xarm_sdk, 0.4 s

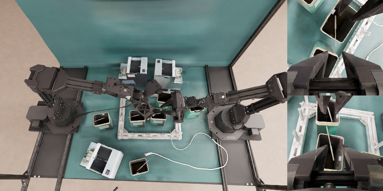R 11 -87 175, 3 82 -58, 99 6 14, 23. L -2 -10 190, 1 -38 -93, -83 -53 20, 24. Camera -315 4 979, 45 1 -89, 4 -100 1
right.set_servo_cartesian([11.0, -87.2, 175.1, 166.0, -53.5, 105.0])
right.set_gripper_position(284)
left.set_servo_cartesian([-2.5, -10.1, 190.1, 167.7, -18.5, -53.5])
left.set_gripper_position(289)

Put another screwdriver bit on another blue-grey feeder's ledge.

right.set_servo_cartesian([-9.2, -68.3, 180.0, 175.6, -56.2, 92.6])
right.set_gripper_position(289)
left.set_servo_cartesian([-2.5, -9.9, 190.2, 167.7, -18.5, -53.5])
left.set_gripper_position(284)
